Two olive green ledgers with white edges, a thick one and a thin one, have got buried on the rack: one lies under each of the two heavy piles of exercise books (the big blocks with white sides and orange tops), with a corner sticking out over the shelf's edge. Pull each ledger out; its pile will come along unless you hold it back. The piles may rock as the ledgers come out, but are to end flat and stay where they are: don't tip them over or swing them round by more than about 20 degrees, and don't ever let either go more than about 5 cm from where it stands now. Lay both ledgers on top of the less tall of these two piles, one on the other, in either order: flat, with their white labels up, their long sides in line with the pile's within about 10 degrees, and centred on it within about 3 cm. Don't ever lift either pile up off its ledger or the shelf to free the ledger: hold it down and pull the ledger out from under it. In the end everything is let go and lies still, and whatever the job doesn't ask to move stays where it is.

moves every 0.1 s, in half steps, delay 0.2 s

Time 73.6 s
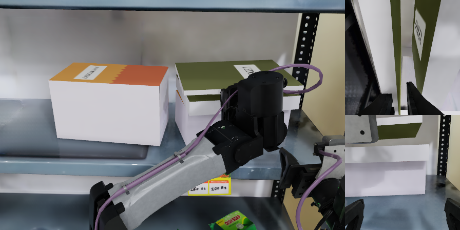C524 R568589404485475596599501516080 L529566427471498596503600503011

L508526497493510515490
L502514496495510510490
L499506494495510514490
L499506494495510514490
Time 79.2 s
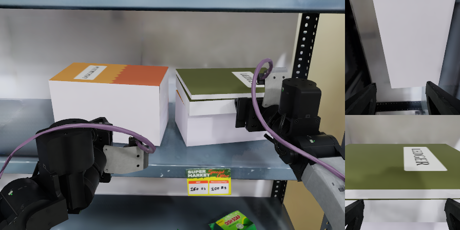C524 R548574433482503598598501518080 L467577399503500600496600500048

R519488395
R516496401
R511512441
R504520474492498497500
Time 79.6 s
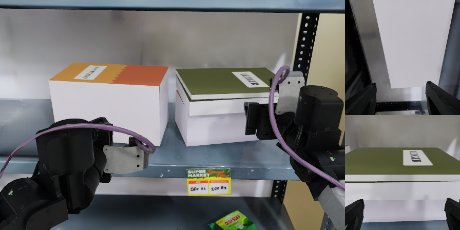C524 R551571419482498598598501518080 L467577399503500600496600500048

R500520496490498497500
R499522506490498497500
R500516504492500497500
R500508500
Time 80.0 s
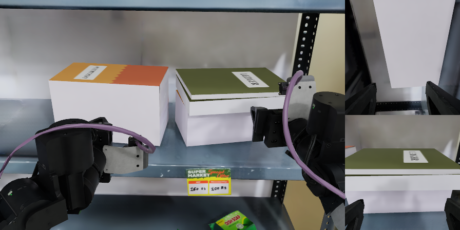C524 R552571412482499598598501518080 L467576399503500600496600500048

hold
hold
R500496498
R500494498
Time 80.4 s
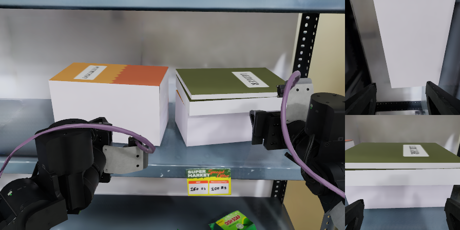C524 R552573413482501598598501518080 L467576399503500600496600500048

R500494498
R500494498
R500494498
R500494498
R500494498
R498494498
R498494498
R500496500
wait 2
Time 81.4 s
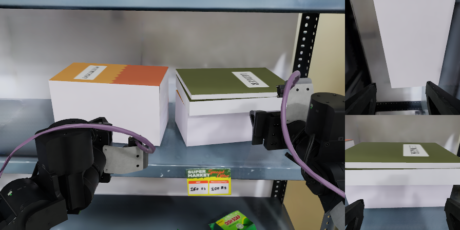C524 R552572412482501598598500518080 L467576399503500600496600500048

hold
hold
hold
hold
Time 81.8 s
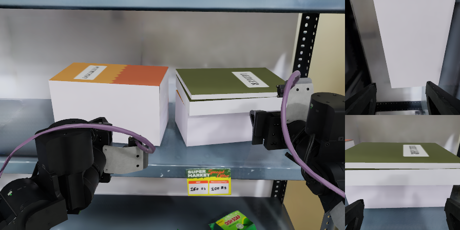C524 R552572412482501598598500518080 L467576399503500600496600500048

hold
hold
hold
hold
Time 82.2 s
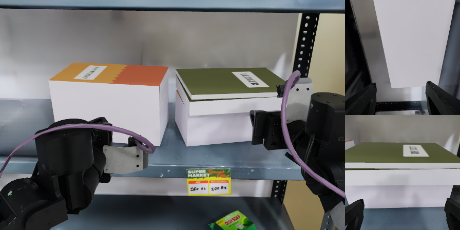C524 R552572412482501598598500518080 L467576399503500600496600500048

done
